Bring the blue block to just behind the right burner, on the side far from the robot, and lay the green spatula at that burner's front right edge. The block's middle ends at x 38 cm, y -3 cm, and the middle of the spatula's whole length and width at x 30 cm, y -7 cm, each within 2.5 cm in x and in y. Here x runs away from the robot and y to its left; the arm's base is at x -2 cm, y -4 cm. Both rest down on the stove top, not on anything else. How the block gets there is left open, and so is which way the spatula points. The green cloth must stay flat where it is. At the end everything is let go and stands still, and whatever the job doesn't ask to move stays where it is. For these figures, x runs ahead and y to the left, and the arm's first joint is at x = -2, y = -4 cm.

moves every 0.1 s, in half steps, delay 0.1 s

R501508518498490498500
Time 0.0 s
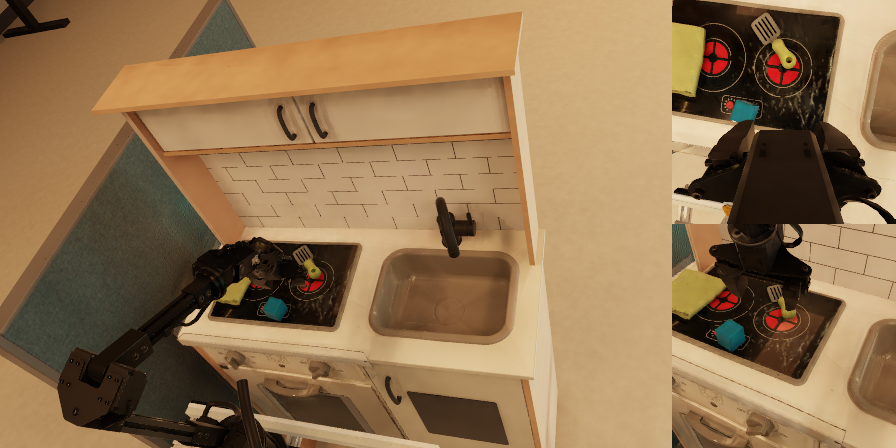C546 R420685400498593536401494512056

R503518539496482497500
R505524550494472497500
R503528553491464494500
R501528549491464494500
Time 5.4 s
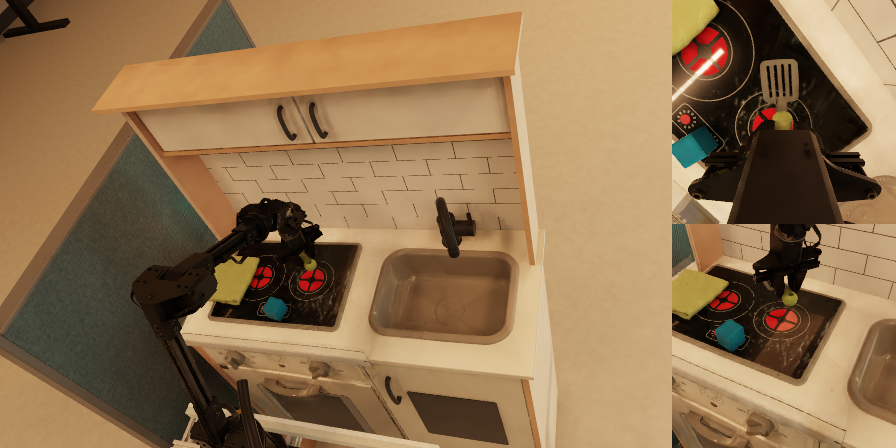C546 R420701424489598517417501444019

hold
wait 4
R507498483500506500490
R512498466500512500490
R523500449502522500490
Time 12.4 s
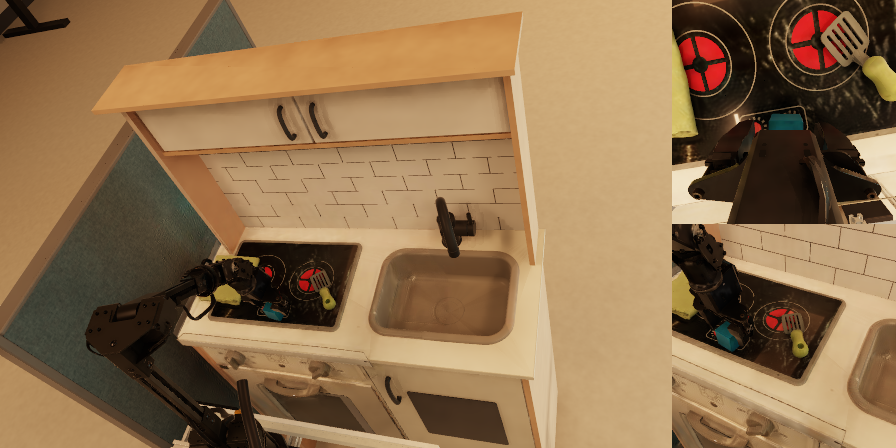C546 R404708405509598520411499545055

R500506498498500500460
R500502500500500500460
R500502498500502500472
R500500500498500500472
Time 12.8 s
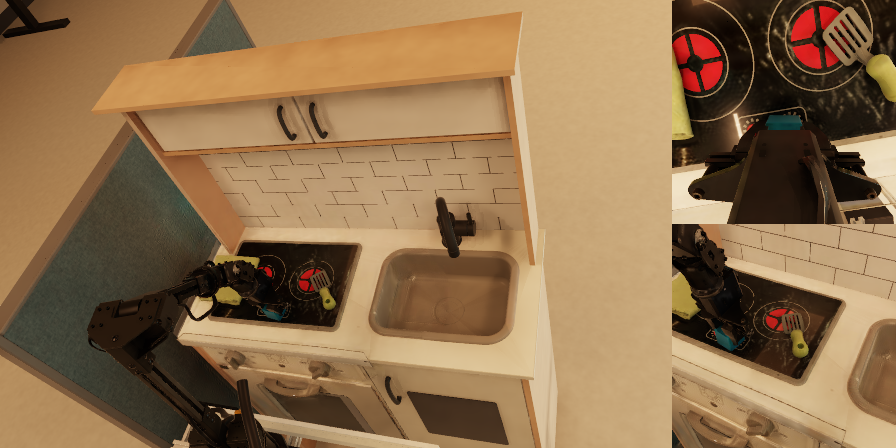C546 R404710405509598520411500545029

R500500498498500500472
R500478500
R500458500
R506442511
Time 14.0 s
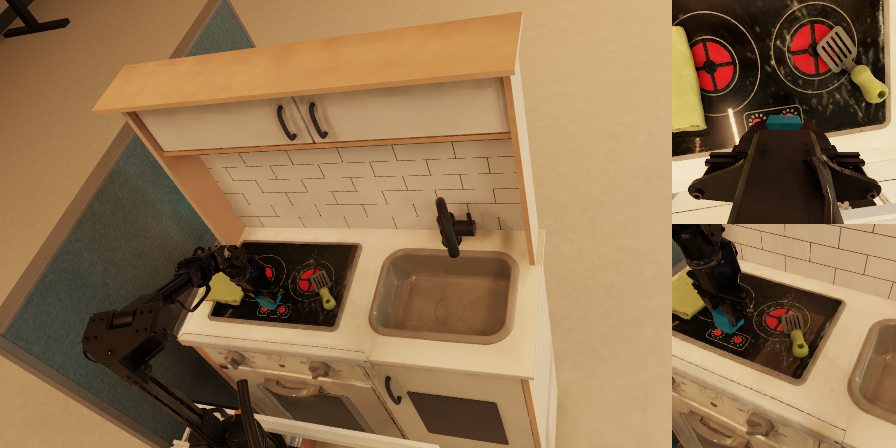C546 R405701406511598517409503542029

R500496502
hold
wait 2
R511498516
R523498531
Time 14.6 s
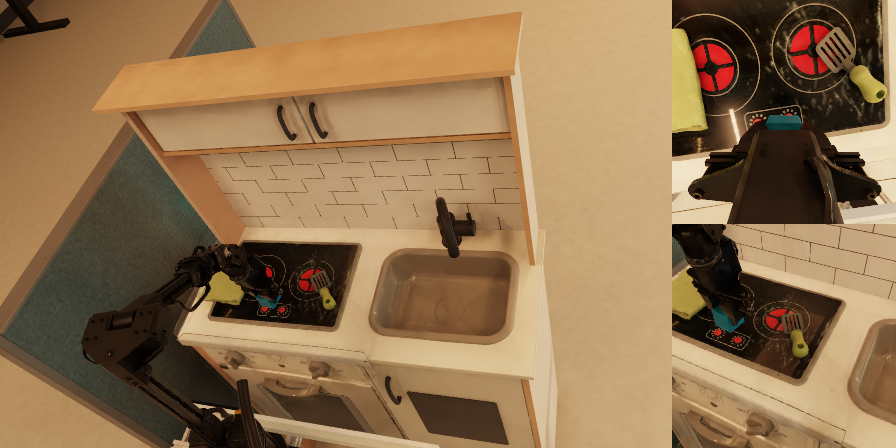C546 R405700407510598517410502543029

R534500547
R541506554
R534508547
R535510545
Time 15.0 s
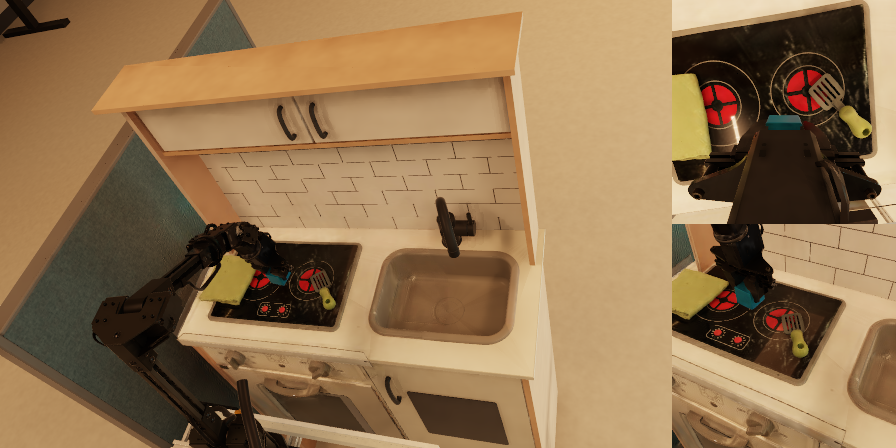C546 R411697416510597520410501543029

R539514552
R539514552
R535526545
R530532538
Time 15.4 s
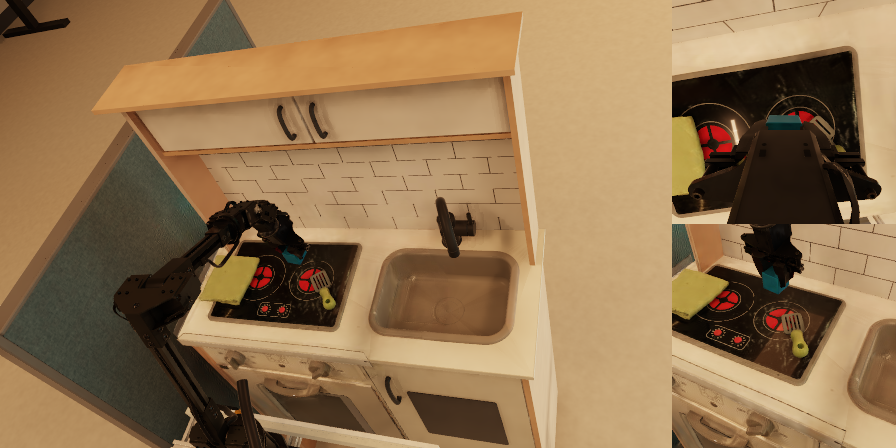C546 R418698427511597520410501543029

R523534531
R515534519
R506536509
R503532505
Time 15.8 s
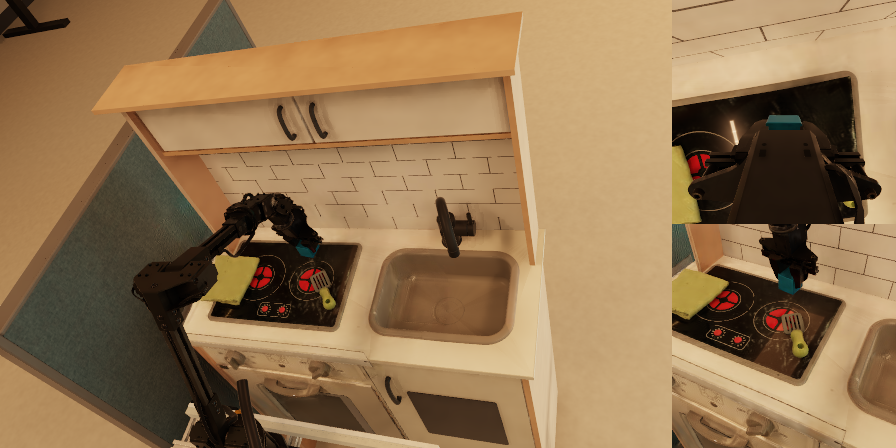C546 R422703432510598518410502543029

R503526505
R503520507
R501520504
R501520504
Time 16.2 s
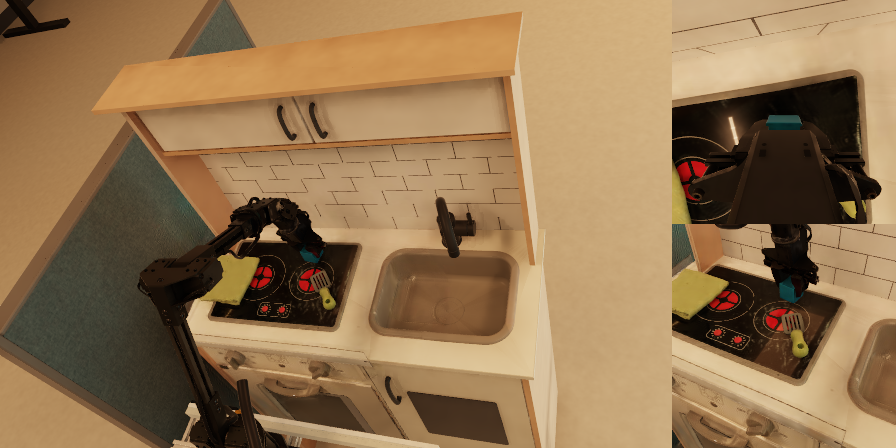C546 R423707432510598517410502543029

R502522502
R500522502
R500516500
R498512500
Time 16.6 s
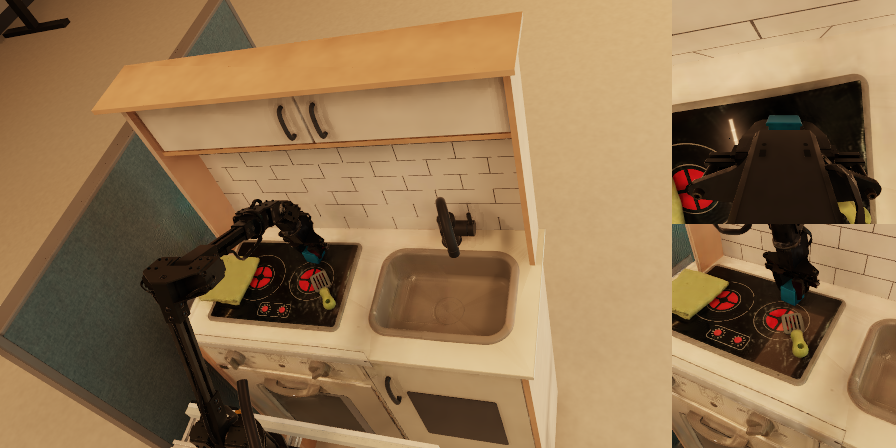C546 R423709433510598518410502543029

R498508500500500500528
R500508500500500500528
R500508502500500500523
R498508500500500500505
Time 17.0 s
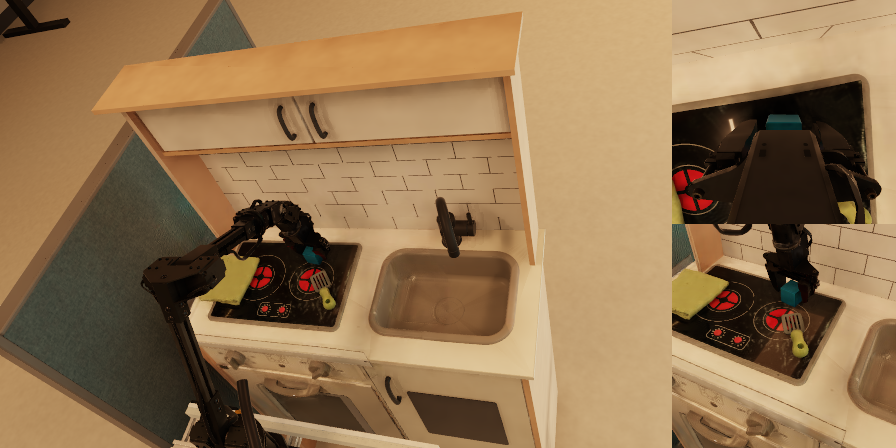C546 R423709433510598518410502543053

R498510498
R500504500
hold
hold
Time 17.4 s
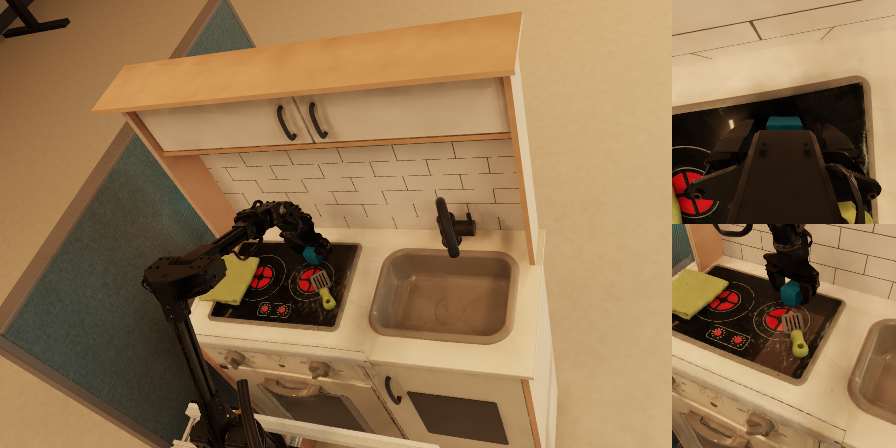C546 R423710433510598518410501543055

hold
R500476500
R500454500
R495428485
R491408470
R489414461
R487438457
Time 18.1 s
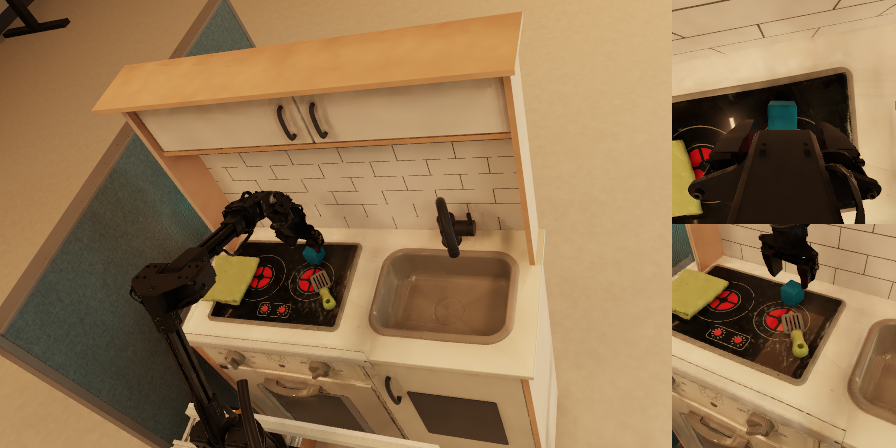C546 R422698430511598519410501544055

R492472468
R497490485
R497498491
R497498493
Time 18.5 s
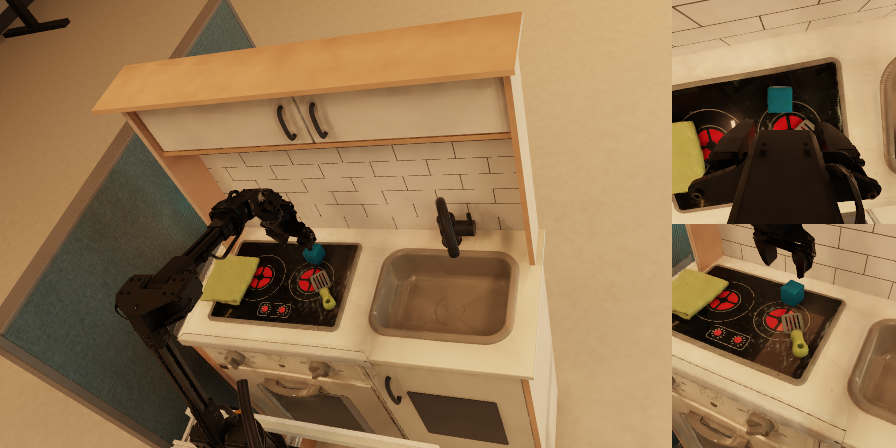C546 R421693427511597520410501544055

R499498494
R497498493
R499500496
R501498496
hold
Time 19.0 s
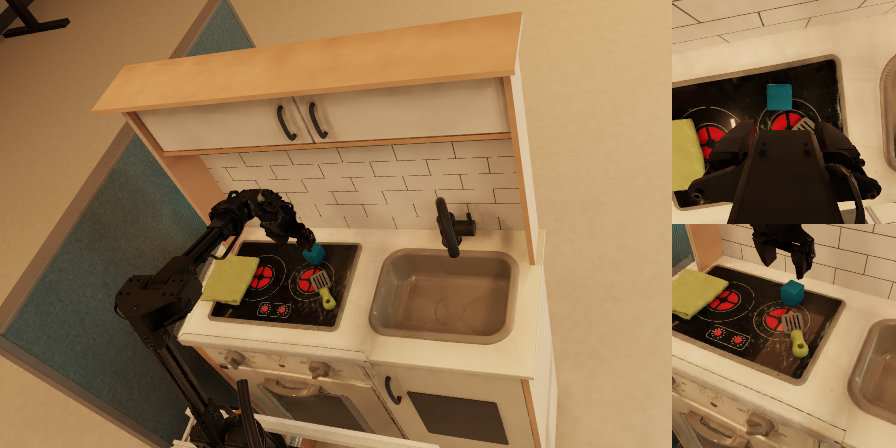C546 R421693426511598519410501544055

hold
hold
hold
hold
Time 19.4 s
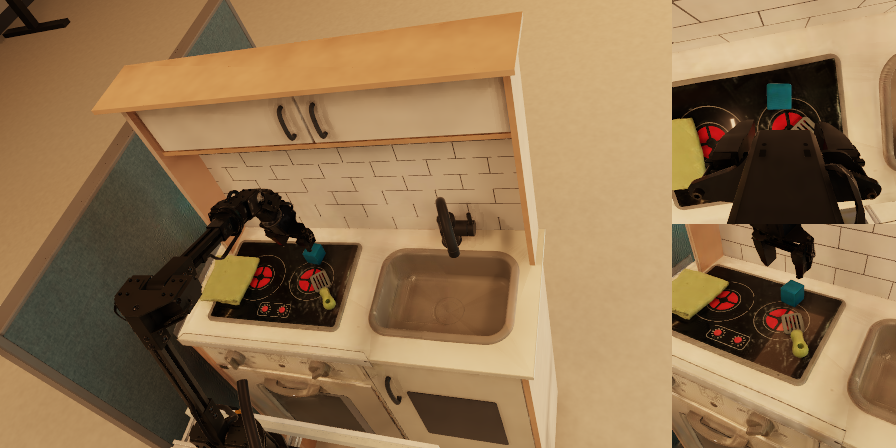C546 R421692426511598519410501544055

hold
hold
hold
hold
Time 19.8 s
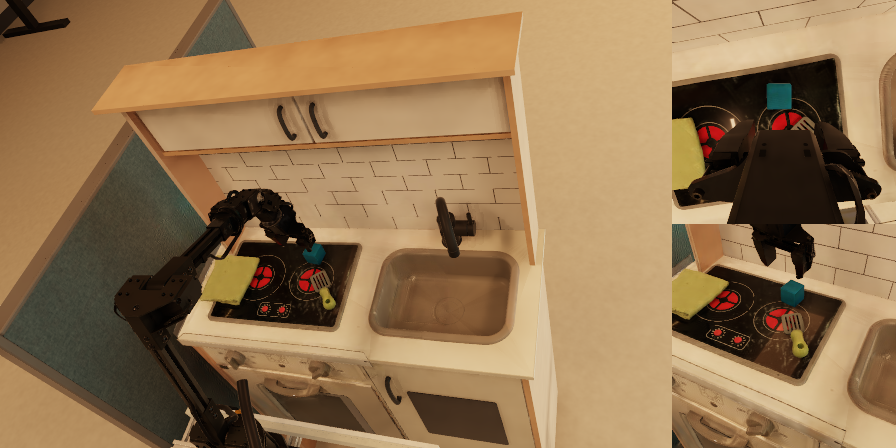C546 R421692426511598519410501544055

hold
hold
hold
hold
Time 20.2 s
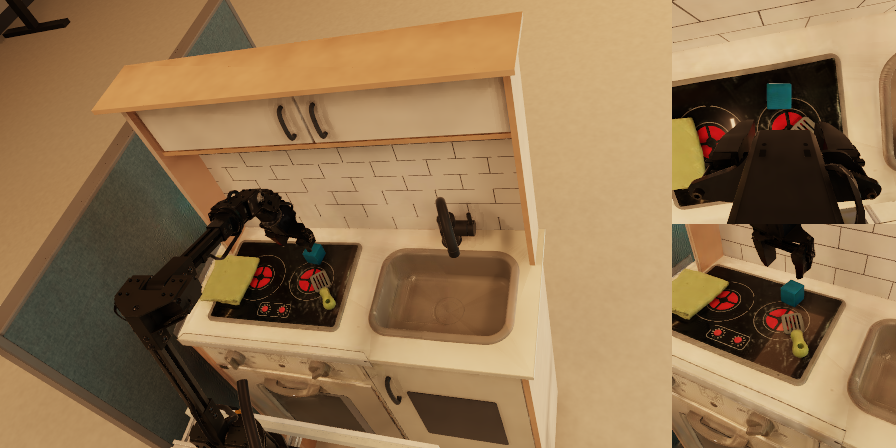C546 R421693426511598519410501544055

done
